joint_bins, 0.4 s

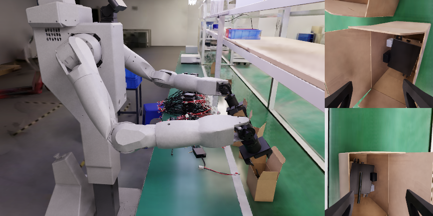R joints -35 -26 14 65 42 9 68, 785 -311 149, 47 36 -81, 86 3 51, 64. L joints 50 26 -51 -67 -40 16 59, 805 139 141, 50 -12 -86, -84 18 -52, 64. Torso joints -299. Base. Head 0 54. Camera 469 -1194 685, -9 93 -34, 100 10 0

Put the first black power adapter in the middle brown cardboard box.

139 121 124 162 122 116 149 185 125 139 130 104 128 137 139 187 128 128 128 128 128 128
